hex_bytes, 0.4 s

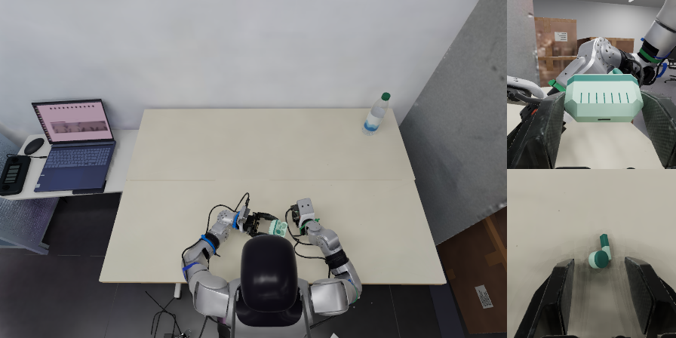R 153 1031 434, -20 65 73, 97 0 26, 36. L 49 911 329, 92 -27 -27, -28 0 -96, 53. Camera 1049, -2 85 52, 100 2 0

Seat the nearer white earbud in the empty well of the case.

7E77FD84F8008008008F6800800800800800800884
